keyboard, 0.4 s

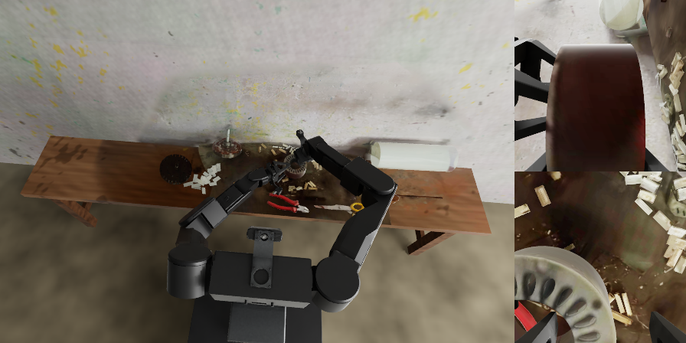R 222 1162 736, -9 97 22, 91 0 41, 59. L 146 1183 703, 91 4 41, -3 100 -2, 44. Camera 1327, 1 87 50, 100 -1 0

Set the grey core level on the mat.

R> a13 f18 w2 i1 x18 L> a10 f5 w5 x44
